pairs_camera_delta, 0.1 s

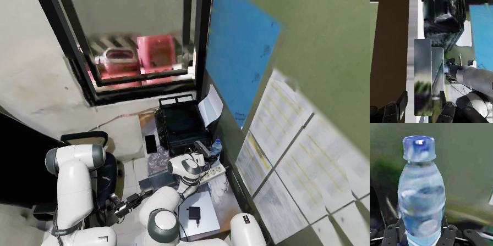R 191 187 1242, 77 -13 62, 56 61 -56, 55. L -242 428 1164, 81 -45 38, 0 -64 -77, 53. Camera 1175, 2 -66 -75

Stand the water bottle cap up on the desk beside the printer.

R: position x=-2 y=+3 z=+1 rotation rx=+1.1 ry=+0.1 rz=+0.6 grip=+21 | L: position x=+1 y=-2 z=+0 rotation rx=-1.8 ry=-0.2 rz=+1.5 grip=-42
